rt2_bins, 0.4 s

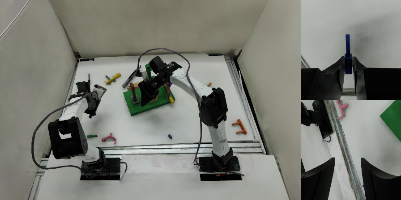R 274 74 195, -25 74 -62, 71 -30 -64, 46. L 282 380 81, 37 8 -92, -31 -93 -21, 14. Camera -191 23 964, 53 2 -85, -1 -100 -3

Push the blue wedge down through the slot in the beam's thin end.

0 128 128 128 128 128 128 122 122 98 134 143 126 74 255
